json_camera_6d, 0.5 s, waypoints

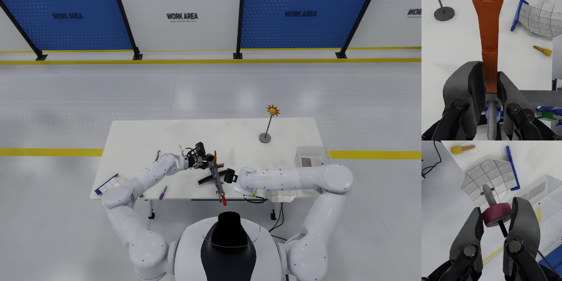R 204 191 1150, 24 14 96, 31 -95 7, 28. L 14 107 1257, 94 -5 34, 25 80 -54, 11. Camera 1335, -3 -55 -84
{"right": {"position": [0.204, 0.191, 1.150], "rotation": [-0.921, -0.278, 0.273, 0.307, -0.950, 0.066], "gripper": 0.028}, "left": {"position": [0.014, 0.107, 1.257], "rotation": [0.245, -0.595, -0.766, 0.245, 0.802, -0.544], "gripper": 0.011}}

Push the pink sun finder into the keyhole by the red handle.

{"right": {"position": [0.083, 0.242, 1.167], "rotation": [-0.931, 0.071, 0.358, 0.001, -0.980, 0.197], "gripper": 0.000}, "left": {"position": [0.014, 0.107, 1.257], "rotation": [0.246, -0.594, -0.766, 0.246, 0.802, -0.544], "gripper": 0.000}}
